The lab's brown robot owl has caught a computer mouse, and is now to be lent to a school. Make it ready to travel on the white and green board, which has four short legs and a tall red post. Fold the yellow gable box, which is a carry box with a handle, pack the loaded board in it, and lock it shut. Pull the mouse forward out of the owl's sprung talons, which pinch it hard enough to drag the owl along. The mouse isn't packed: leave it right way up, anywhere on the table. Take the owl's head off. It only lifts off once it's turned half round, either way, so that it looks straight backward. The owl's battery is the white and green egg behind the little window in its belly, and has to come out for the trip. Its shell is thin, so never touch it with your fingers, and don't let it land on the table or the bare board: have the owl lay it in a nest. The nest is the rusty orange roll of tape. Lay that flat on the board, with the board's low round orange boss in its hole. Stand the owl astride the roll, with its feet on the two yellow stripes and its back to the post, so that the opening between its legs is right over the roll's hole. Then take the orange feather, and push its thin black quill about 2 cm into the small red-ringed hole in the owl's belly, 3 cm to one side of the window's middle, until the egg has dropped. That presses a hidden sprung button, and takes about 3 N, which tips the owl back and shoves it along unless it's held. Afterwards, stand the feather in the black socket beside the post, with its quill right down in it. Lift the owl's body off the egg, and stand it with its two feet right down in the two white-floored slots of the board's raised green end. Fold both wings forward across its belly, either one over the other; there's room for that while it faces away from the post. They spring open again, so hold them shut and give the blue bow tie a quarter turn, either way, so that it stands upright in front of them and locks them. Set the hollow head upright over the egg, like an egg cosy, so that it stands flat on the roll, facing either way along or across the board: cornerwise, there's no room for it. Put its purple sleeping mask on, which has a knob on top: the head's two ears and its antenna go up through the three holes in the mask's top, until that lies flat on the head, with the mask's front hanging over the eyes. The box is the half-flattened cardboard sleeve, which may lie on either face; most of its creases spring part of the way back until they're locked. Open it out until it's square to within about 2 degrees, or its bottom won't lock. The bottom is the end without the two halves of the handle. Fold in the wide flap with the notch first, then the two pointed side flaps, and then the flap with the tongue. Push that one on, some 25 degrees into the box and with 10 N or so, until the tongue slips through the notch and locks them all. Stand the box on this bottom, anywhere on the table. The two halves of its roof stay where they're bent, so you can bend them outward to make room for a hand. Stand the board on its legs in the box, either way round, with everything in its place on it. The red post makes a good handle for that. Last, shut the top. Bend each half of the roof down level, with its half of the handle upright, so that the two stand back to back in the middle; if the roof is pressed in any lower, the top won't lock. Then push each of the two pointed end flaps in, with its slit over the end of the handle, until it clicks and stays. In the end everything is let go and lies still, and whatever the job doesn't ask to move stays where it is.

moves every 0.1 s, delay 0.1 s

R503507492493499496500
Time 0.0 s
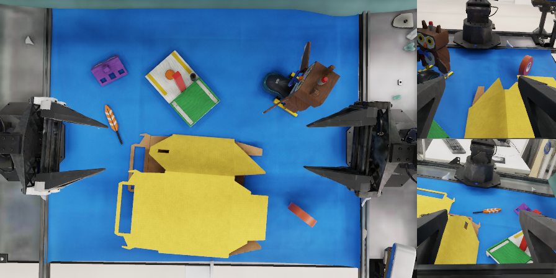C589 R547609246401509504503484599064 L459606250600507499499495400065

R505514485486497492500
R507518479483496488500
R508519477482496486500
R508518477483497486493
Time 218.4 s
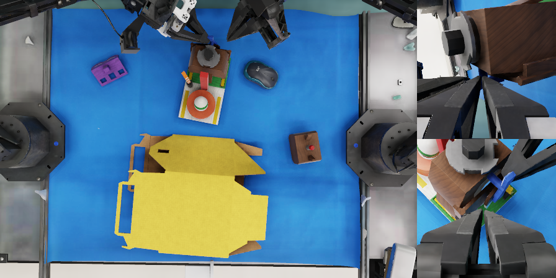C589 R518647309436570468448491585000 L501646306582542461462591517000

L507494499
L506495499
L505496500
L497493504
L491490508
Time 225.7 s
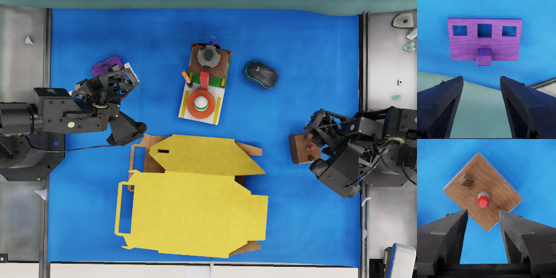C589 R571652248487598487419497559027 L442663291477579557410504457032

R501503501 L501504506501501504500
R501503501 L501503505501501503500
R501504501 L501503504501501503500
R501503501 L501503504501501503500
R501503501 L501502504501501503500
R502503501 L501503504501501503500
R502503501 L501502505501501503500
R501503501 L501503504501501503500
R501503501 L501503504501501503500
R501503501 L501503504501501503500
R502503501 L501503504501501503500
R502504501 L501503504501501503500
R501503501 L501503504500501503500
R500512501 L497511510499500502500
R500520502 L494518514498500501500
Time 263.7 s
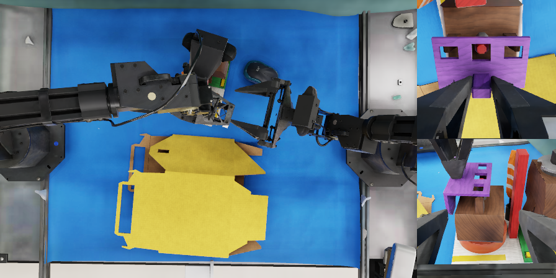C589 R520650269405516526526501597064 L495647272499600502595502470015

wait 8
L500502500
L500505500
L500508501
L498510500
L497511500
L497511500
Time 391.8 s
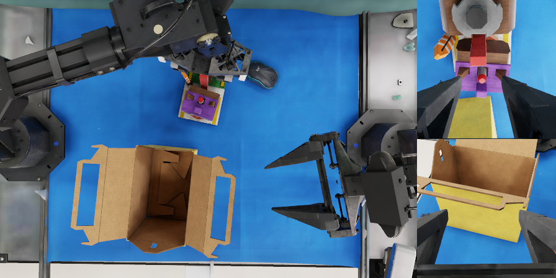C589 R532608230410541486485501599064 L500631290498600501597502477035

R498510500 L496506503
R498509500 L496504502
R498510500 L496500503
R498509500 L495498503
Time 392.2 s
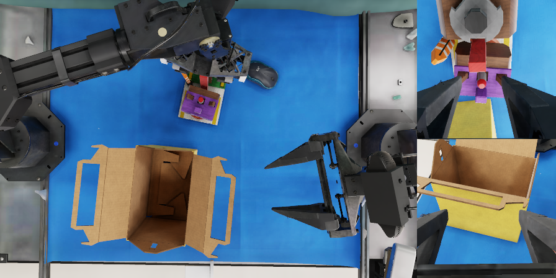C589 R532608230410541486485501599064 L500634290498600501597503477035

R498509500 L495498502
R498509500 L496497503
R498509501 L496497503
R498509500 L495497503
R498509500 L496495503
R498509500 L495495503
R498509500 L496495502
R498509500 L496496502
R498509500 L496495503
R498509500 L496496503
R498509500 L496495503
R498509500 L495505502498497500500
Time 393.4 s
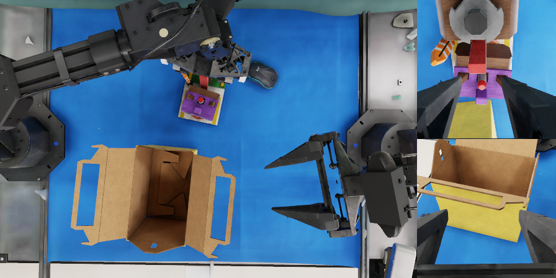C589 R532609230410541486485500599064 L500635290497600501597503477035

R498507500 L495513503498495500500
R499504500 L496512502499496500500
R500503500 L497512501
L497512500
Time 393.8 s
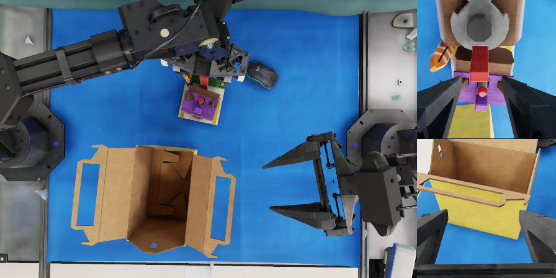C589 R532610230411542486485500599064 L500638290497600500598503480035

L497511500499498500500
L497509501
L497508500
L497508500
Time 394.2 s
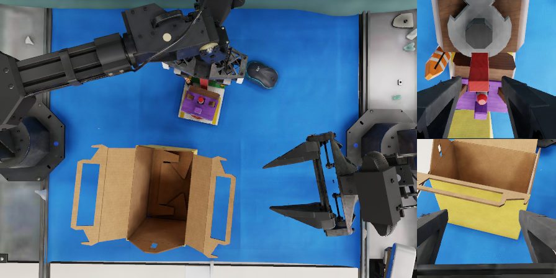C589 R532610230411542486485501599064 L500642290497600500598503480035

L497508501
L497508501
L498507501
L497505501
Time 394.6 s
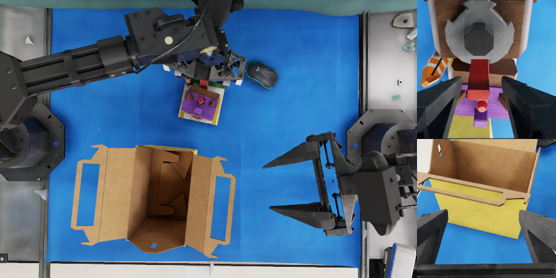C589 R532610230411543486485501599064 L500645290497600500598503480035

L497503500
L497501500
L497499501
L497499501
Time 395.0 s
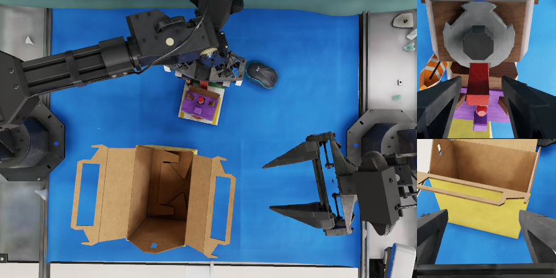C589 R532610230411543486485501599064 L500647290497600499598503480035

L497498501
L498498501
L498498501
L498498501
L498497501
L498497501
L498498501
L498497501
L498497501
L499497501
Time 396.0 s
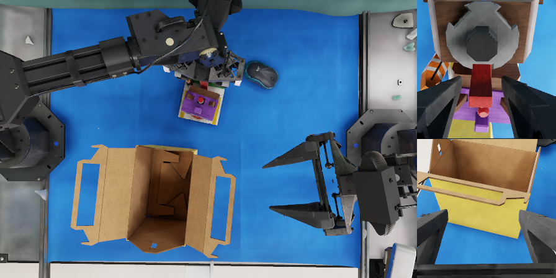C589 R532610230411543486485501599064 L499647290496600499598503481035

L500496501
L501496499
L500496499
L501492498
L501489498500500498500
L501490498
L502489498501500497500
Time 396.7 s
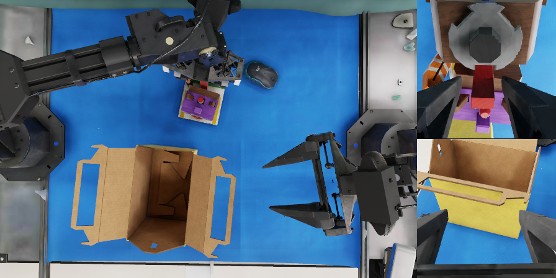C589 R532610230411543486485501599064 L499648290496600498598504482035

L501493500
L500497501501500499500
L500498501
L500497501
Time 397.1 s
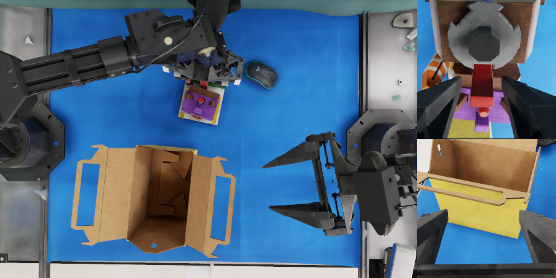C589 R532610230411543486485501599064 L499647290497600499598503482035

L500497501
L500497500
L500497500
L500497500
L500497500
L500497500
L500497499
L500497501
L500497500
L500497500
L500497500
L500497500
L501493499
L502490498500501499500
L502491499
L503492499
L502496500
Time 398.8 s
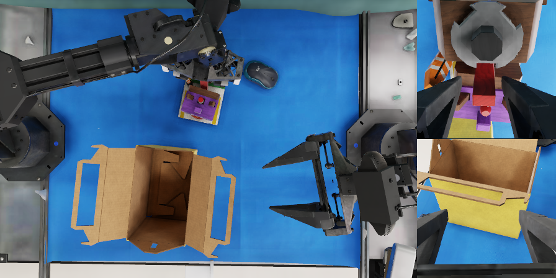C589 R532610230411543486485501599064 L499647290496600499598504482035

L502499500
L502499500
hold
hold
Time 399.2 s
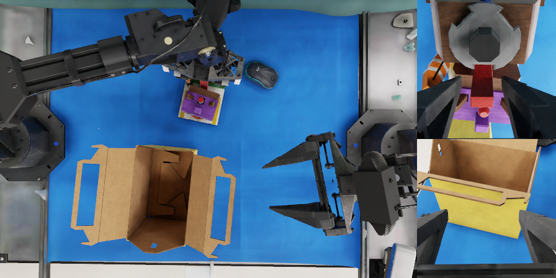C589 R532610230411543486485501599064 L499647291497600499598503482035

hold
hold
L500498499
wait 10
L500500501500500501465
L500500500500500501465
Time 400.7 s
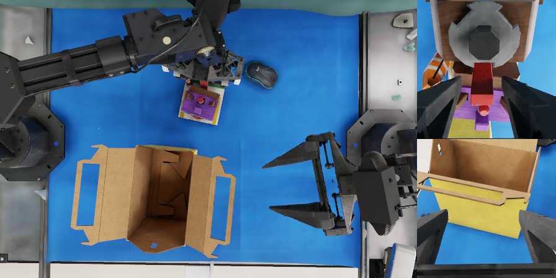C589 R532610230411543486485501599064 L499647290498600499598502482029

L500500501500500500478
L501500501500500500483
L501500501500500500483
L501500501500500500483
L500489501
L501476501
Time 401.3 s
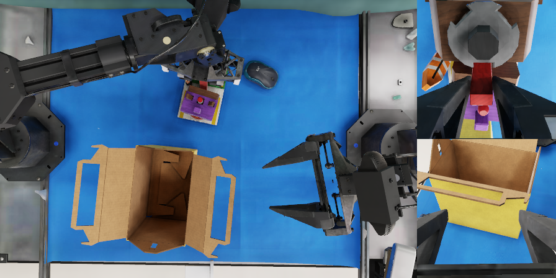C589 R532610230411543486485501599064 L499647290497600499598503482018

L499463499
L499454499
L493446493501498497490
L487438488501498496490
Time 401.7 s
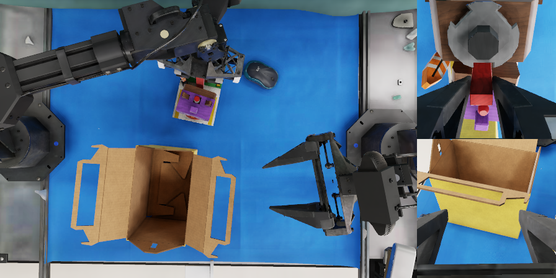C589 R532610230411543486485501599064 L497639290493600498598506482018

L483435484502498496490
L482436482502498497490
L481438479501498497490
L481439479501498497490
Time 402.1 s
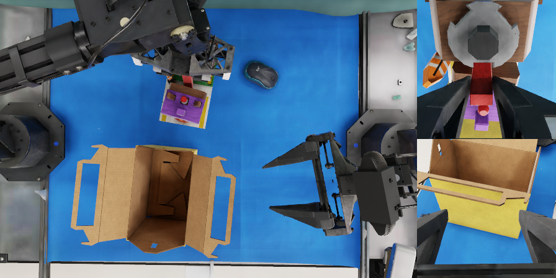C589 R532610230411543486485501599064 L490621286494600498599505485018

L480440480501498497490
L480440480502499497490
L481446475502499498490
L482450470
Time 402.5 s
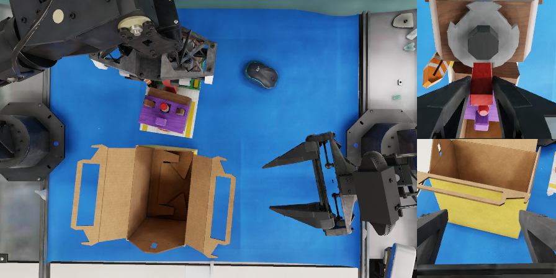C589 R532610230411543486485501599064 L483603279495600499599505487018

L487462463501499498490
L490471459
L494480468
L496487467
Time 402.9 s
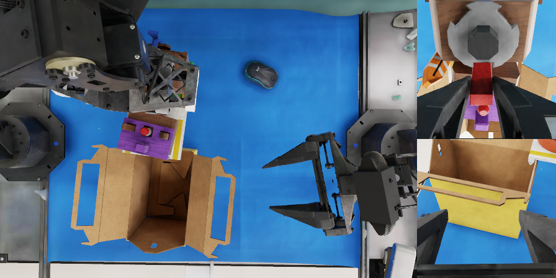C589 R532610230411543486485501599064 L478592268495600499599505488018

L498491465500499498490
L498493472
L498497467
L498499463
